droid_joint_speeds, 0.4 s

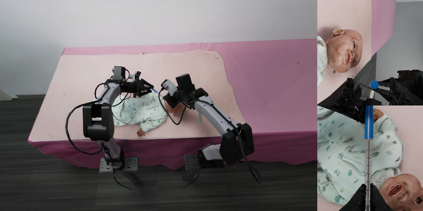R joints 24 76 60 -33 -20 -19, 303 -31 183, 41 56 -72, 78 -63 -4, 7. L joints -4 97 69 -30 66 -33, 358 49 197, 14 -93 -35, 2 -35 94, 39. Camera -186 21 941, 51 -2 -86, -4 -100 0

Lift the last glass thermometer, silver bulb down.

[0.00, 0.01, 0.00, 0.00, 0.00, 0.00, 1.00, -0.02, -0.01, -0.01, 0.03, -0.01, -0.04, 0.64]
